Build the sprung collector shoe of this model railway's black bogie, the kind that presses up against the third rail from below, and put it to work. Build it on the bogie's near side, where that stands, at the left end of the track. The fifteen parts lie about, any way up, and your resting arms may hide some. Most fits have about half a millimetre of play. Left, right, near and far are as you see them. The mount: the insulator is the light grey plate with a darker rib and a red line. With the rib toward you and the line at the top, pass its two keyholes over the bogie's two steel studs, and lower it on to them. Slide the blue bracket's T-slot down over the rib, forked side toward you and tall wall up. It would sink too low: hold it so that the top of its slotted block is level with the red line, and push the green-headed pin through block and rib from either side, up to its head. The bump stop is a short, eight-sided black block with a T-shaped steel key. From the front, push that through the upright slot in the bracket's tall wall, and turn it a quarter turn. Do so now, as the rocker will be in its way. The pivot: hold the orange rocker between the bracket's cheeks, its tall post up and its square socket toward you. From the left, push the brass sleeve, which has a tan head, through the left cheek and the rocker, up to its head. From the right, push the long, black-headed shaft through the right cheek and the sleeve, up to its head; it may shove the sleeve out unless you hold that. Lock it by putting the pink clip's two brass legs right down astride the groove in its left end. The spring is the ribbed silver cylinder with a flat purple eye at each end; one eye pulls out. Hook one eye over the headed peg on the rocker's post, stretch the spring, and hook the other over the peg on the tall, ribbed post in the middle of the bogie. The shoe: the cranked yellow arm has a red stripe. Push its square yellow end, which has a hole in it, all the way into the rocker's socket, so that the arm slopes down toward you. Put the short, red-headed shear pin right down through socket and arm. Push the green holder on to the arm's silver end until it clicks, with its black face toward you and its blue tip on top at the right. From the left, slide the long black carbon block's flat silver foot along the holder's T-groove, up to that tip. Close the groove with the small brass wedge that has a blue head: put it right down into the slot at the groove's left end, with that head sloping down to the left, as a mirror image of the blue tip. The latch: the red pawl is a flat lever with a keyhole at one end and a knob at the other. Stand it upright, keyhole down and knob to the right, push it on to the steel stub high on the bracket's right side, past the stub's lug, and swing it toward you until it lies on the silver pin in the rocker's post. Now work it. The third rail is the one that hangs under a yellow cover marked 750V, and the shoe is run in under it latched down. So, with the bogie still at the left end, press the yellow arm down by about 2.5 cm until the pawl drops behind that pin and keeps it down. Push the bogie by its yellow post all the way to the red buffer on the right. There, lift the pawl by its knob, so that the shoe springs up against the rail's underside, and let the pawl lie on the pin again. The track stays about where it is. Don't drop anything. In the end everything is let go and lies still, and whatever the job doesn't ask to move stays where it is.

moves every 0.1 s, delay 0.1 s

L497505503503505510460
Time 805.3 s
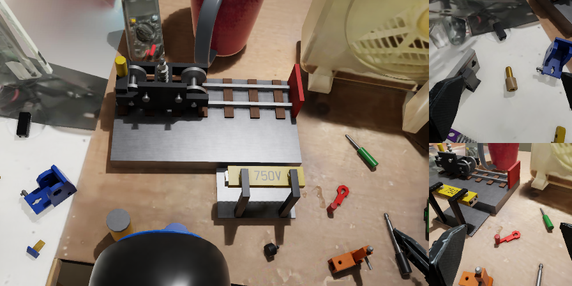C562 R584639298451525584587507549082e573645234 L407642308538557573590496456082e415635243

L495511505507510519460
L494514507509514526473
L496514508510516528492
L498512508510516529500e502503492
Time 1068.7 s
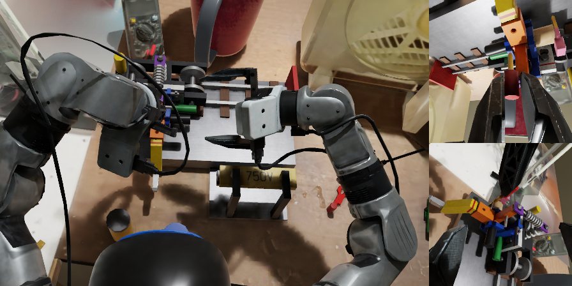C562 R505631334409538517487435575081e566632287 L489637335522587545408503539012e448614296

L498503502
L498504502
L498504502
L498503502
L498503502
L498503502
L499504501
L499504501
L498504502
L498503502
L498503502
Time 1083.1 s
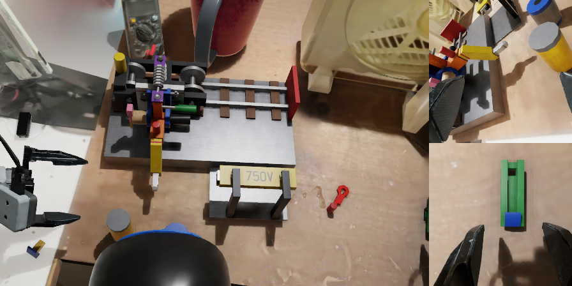C562 R612665302514587548596500472051e578617249 L462653310592538514484566426081e416626263

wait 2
R501506500
R501512502499500499500
R501516505
R500516507500499499500
R501516507
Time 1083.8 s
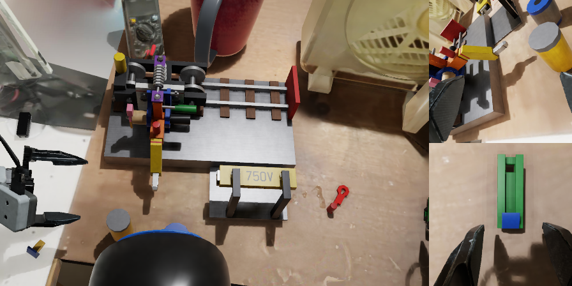C562 R613669302516587546596498472051e578617250 L462653310592538514484566426081e416626263

R502516507
R502513507
R503511505
R503509503
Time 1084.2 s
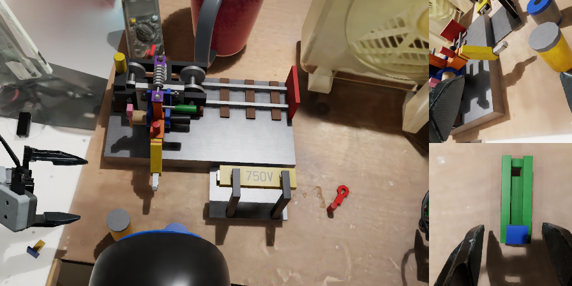C562 R613674305515587547596497473051e578617253 L462653310592537514484566426081e416626263

R503506502
R503504500
R503502500
R502500501500501500460
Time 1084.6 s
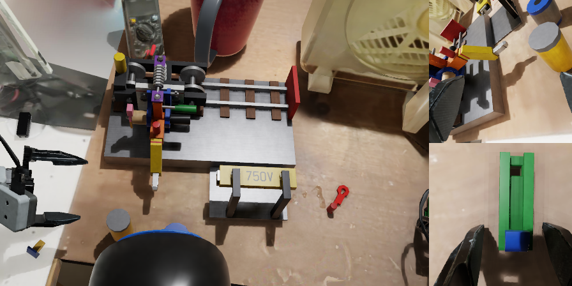C562 R614676305516587546596497472051e577616256 L462653310592537514484566426081e416626263

R502499501500501500460e501504499
R501498501500500500464e502504498
R503499499499500499473
R504502495497501498473
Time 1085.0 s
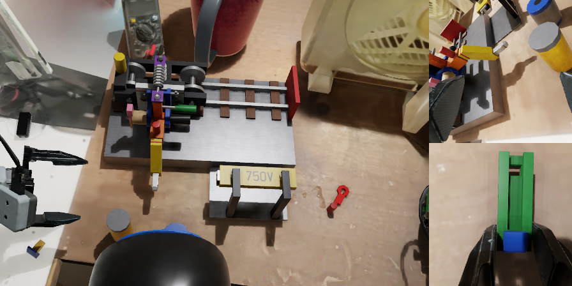C562 R613676307514587548596499472028e578617256 L462653310592537514484566426081e416626263

R503500498499501499473
hold
hold
hold
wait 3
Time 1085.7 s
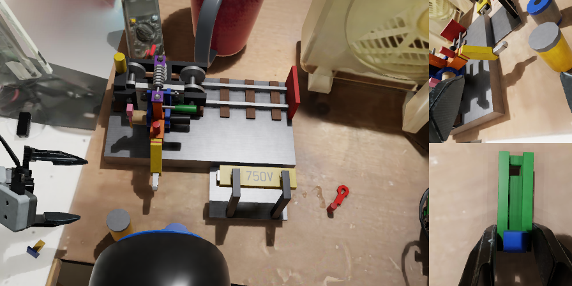C562 R614676306515587546596499471028e578617256 L462653310592537514484566426081e416626263

hold
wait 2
R500492501
R499484501
R489483511508494506490
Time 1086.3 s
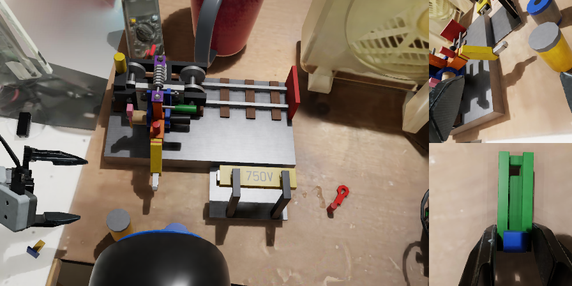C562 R614675305516588545596497471028e578617256 L462653310592537514484566426081e416626263

R478484525517488514490
R469489529519484518490
R466493527518482518490
R457496525515480519490
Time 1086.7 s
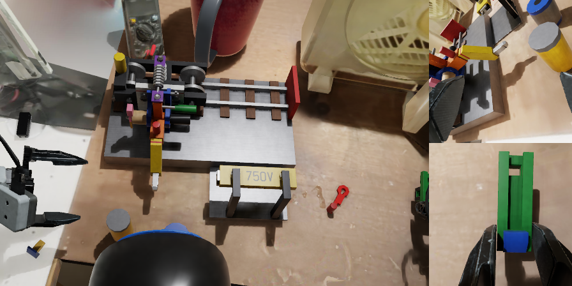C562 R606669314496579561598516487028e578618256 L462653310592537514484566426081e416626263

R453498523512478518490
R448498519506477515490
R443493521505476513490
R439488520503476509490
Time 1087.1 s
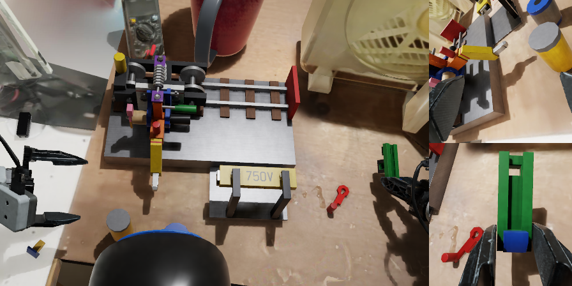C562 R589666325462562569591537517028e578624260 L462653310592537514484566426081e416626263

R436485520503476507490
R435481516502476502490
R434478514502477500490
R435476507502477495490
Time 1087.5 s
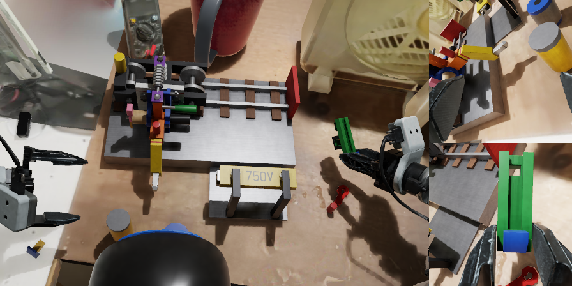C562 R568659333441555558580541543028e578626266 L462653310592537514484566426081e416626263

R434476503502478492490
R434477495504477488490
R433479490506477487490
R432486484507475486490
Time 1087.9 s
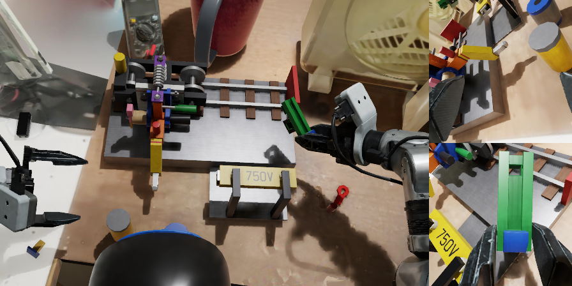C562 R545649335432559544570532564028e575624273 L462653310592537514484566426081e416626263

R431490480508473485490
R433498476508472485490
R435504473507471485490
R439512469506471484490
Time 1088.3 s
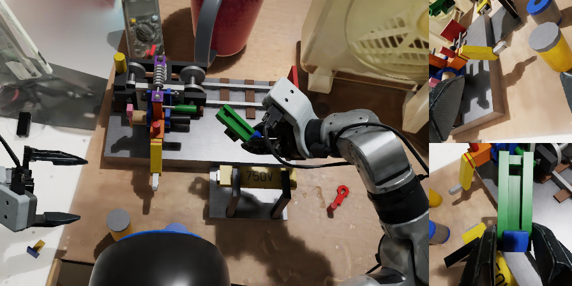C562 R521646329431567527549515586028e571624281 L462653310592537514484566426081e416626263

R443516468505471484490
R450523466504473483490
R456526466504474482490
R468525470504478483490e470491521
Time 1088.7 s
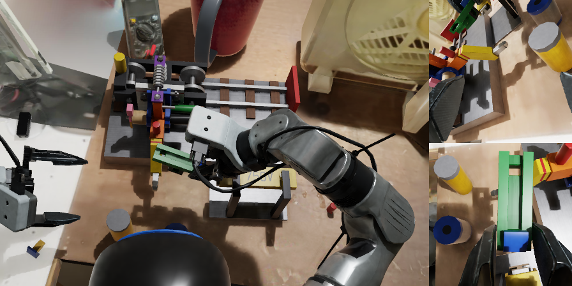C562 R500652318438578506518506598028e561624292 L462653310592537514484566426081e416626263

R478521476504483485490e474488514
R488513485502490491490
R493506490501494497490
R497500496501497500490
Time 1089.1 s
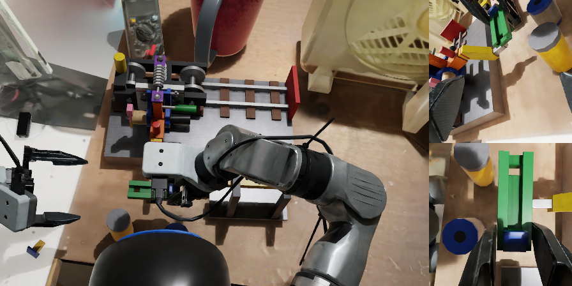C562 R494659311451587499501502600028e553622298 L462653310592537514484566426081e416626263

R496497497502497501490
R496497497
R496497498
R496497498
R496497498
R496497498
R496497498
R497497498
R497497498
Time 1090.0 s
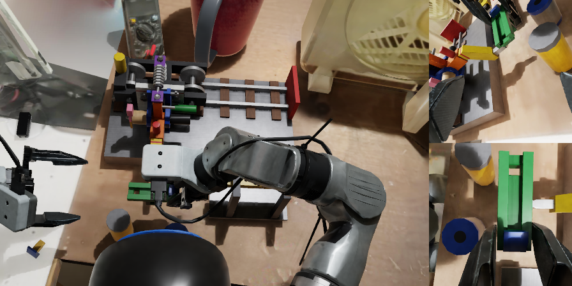C562 R494659311451587499500501600028e553622298 L462653310592537514484566426081e416626263

R497497499
R498497499
R498497499
R498497499
R498497500
R498497499
R498497500
R498498500
R498498500
R498498500
R498498500
R498498500
R498498500
R498498500
R498498500
hold
